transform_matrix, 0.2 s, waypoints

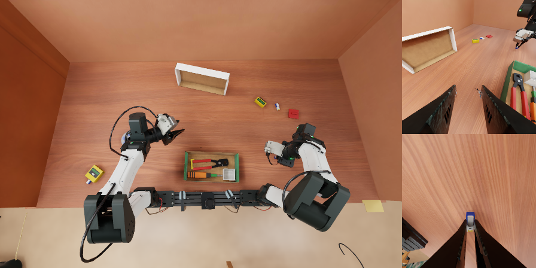R 179 -346 37, -2 1 -100, 93 -38 -2, 13. L 304 119 146, 45 -78 -43, -87 -50 0, 44. Camera 39 25 878, 30 0 -95, -1 -100 0
right matrix: 0.376 0.927 -0.021 0.179 0.927 -0.375 0.010 -0.346 0.001 -0.023 -1.000 0.037; gripper: 0.013
left matrix: 0.212 -0.867 0.450 0.304 -0.373 -0.498 -0.783 0.119 0.903 -0.002 -0.429 0.146; gripper: 0.044

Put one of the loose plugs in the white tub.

right matrix: 0.471 0.882 0.027 0.183 0.882 -0.471 -0.016 -0.329 -0.002 0.032 -0.999 0.100; gripper: 0.000
left matrix: 0.213 -0.868 0.450 0.303 -0.373 -0.497 -0.783 0.119 0.903 -0.001 -0.429 0.146
